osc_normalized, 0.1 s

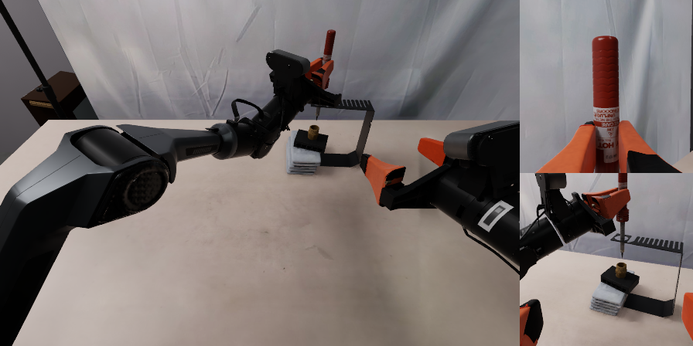R 264 -212 247, 93 30 -21, 31 -95 0, 99. L 527 -147 265, 68 -66 30, -70 -72 0, 16. Camera -15 -9 493, 71 -1 -71, -1 -100 0

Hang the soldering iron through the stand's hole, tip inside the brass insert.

[0.000, 0.000, 0.000, 0.000, 0.000, 0.000, -1.00, 0.000, 0.000, 0.000, 0.000, 0.000, 0.000, 1.00]
